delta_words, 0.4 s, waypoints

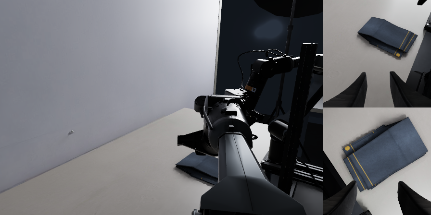R 270 324 801, -34 94 -6, -34 -6 94, 54. L 123 280 544, 8 64 76, 99 0 -11, 30. Camera 513, 0 30 95, 100 0 0

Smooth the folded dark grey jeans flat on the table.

R right 5 up 37 away 20 tipnear 5 cw 14 tipleft 8 open 6 L right 0 tipaway 0 open 1
